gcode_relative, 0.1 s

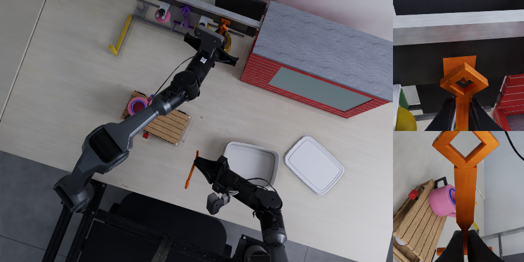R 215 -29 233, 22 93 -29, 49 15 86, 4. L 587 40 233, 91 -13 -40, -14 -99 2, 11. Camera 180 -35 1232, 12 4 -99, 34 -94 0

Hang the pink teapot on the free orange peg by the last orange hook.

T1 G91 G1 X0.0 Y0.0 Z0.0 A0.0 B0.0 C0.0 S0.0
T2 G91 G1 X3.8 Y-0.3 Z-1.7 A-0.1 B-0.1 C0.2 S0.0
